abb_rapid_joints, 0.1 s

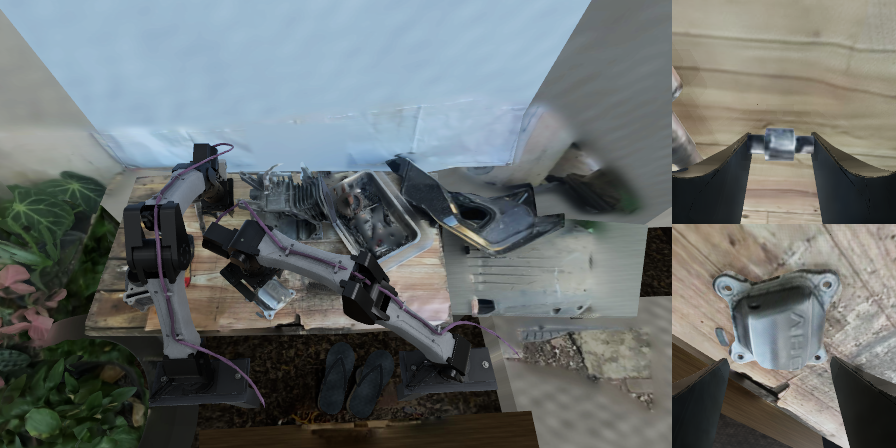R joints 65 144 141 -76 3 18, 206 150 67, 13 15 -98, 74 -68 -1, 75. L joints 0 126 96 -42 -1 -4, 461 299 16, 32 2 -95, 7 -100 0, 43. Camera -122 -17 925, 50 -2 -86, -4 -100 0
T_ROB_R: MoveAbsJ [65.2,144.4,141.0,-75.9,3.3,17.6], vmax, fine, tool0;
T_ROB_R: g_MoveTo 75.1;
T_ROB_L: MoveAbsJ [-0.2,125.8,96.1,-41.7,-1.2,-4.1], vmax, fine, tool0;
T_ROB_L: g_MoveTo 43.2;

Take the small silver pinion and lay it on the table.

T_ROB_R: MoveAbsJ [65.2,144.7,140.9,-75.9,3.6,17.7], vmax, fine, tool0;
T_ROB_R: g_MoveTo 75.7;
T_ROB_L: MoveAbsJ [-0.2,126.1,96.6,-42.0,-1.4,-3.9], vmax, fine, tool0;
T_ROB_L: g_MoveTo 29.4;
